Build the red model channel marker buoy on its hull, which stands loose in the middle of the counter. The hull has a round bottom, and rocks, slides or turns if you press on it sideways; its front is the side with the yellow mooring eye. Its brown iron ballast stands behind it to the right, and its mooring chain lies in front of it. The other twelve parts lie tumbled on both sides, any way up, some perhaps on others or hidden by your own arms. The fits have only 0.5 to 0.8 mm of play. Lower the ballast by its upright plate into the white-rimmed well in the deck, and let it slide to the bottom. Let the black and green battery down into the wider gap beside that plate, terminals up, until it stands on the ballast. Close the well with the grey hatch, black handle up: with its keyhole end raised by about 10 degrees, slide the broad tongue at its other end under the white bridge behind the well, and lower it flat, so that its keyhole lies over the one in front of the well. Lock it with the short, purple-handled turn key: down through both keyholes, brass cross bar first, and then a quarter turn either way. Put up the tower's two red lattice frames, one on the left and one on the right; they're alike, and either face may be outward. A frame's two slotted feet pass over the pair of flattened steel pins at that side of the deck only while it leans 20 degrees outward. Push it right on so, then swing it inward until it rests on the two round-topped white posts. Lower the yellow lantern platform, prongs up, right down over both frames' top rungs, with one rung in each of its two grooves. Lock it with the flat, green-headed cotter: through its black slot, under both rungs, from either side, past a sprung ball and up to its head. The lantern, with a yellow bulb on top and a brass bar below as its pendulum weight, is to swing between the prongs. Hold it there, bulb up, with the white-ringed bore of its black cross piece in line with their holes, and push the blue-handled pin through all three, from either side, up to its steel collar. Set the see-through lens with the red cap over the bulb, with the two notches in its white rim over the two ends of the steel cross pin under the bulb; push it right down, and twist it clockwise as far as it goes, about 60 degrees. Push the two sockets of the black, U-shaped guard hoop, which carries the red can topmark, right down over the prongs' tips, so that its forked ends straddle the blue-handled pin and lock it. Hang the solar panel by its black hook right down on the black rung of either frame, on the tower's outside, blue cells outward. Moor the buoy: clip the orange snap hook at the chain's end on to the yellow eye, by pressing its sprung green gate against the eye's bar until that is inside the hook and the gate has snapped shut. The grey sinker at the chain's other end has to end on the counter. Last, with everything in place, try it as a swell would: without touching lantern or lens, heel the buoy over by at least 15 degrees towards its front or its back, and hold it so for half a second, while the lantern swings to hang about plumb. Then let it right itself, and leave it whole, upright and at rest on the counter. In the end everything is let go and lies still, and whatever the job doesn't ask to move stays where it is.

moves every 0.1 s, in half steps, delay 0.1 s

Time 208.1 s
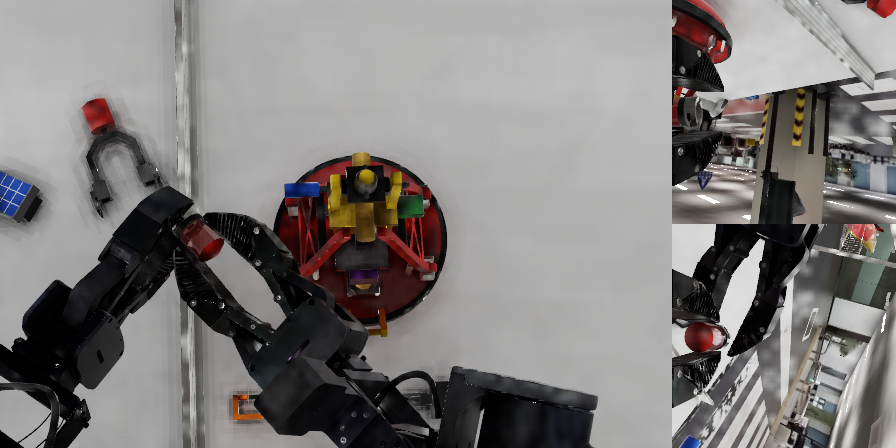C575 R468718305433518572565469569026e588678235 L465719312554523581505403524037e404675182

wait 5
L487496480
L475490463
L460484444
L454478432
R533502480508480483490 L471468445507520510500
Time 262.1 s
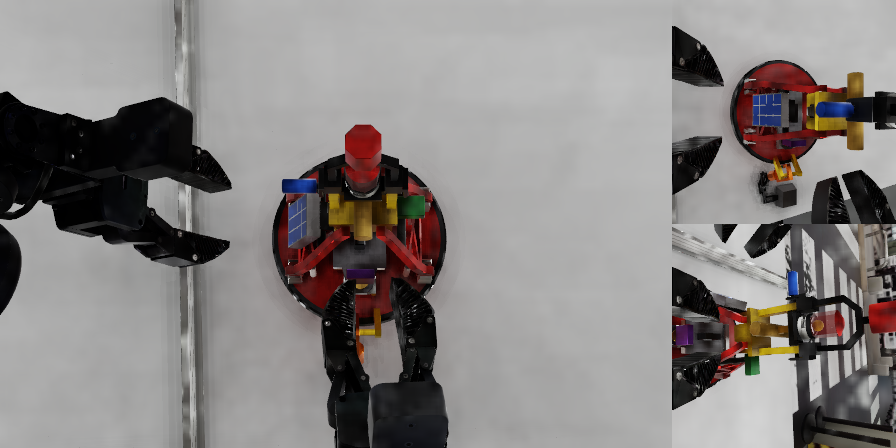C575 R504724297497536593600501502029e585686202 L472732312557582500501500400046e405666232

R490514503504502495500
hold
hold
hold
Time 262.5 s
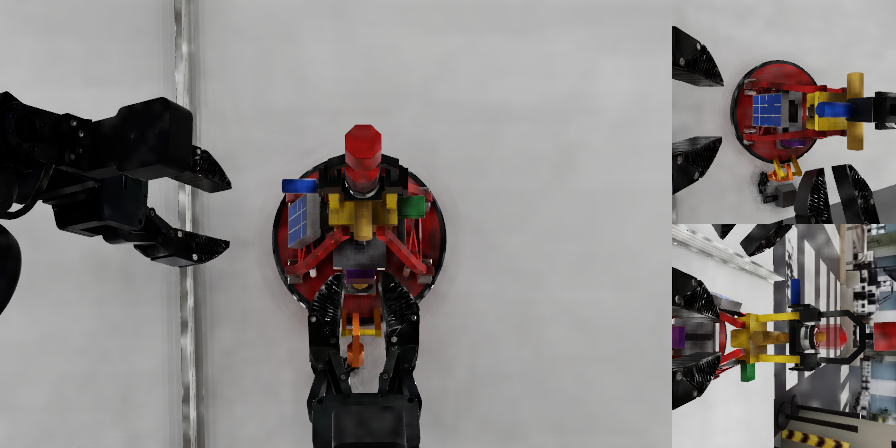C575 R503726297499534594600499502029e580688203 L472732312557582500501500400046e405666232

hold
R501500518
R501500536500502503500
R501498538
R501500531
R500500523
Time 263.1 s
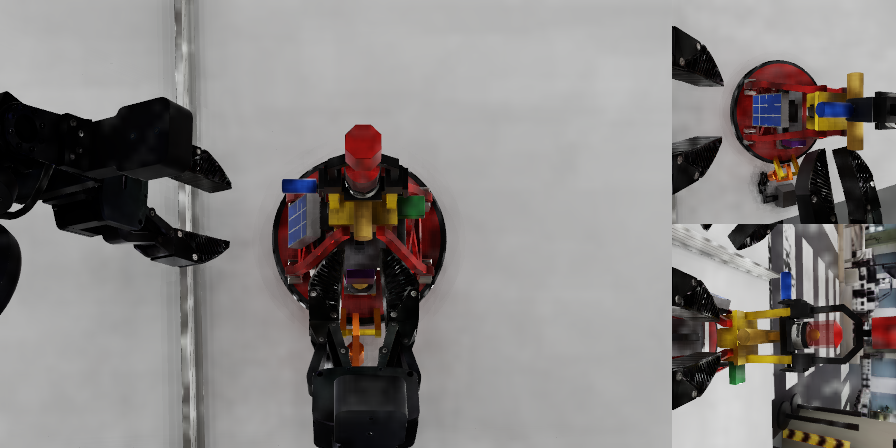C575 R503725303499534594600500501029e579688205 L472732312557582500501500400046e405666232

R500500520
R498498519
R500498520
R502496524
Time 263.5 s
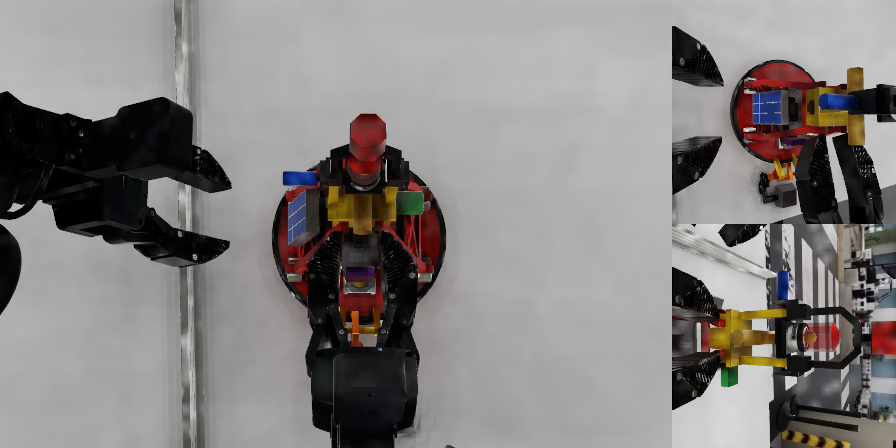C575 R502725307499534594600501501029e578688208 L472732312557582500501500400046e405666232

R502496527e501498528
R504496531e501498531
R505496534
R504498521
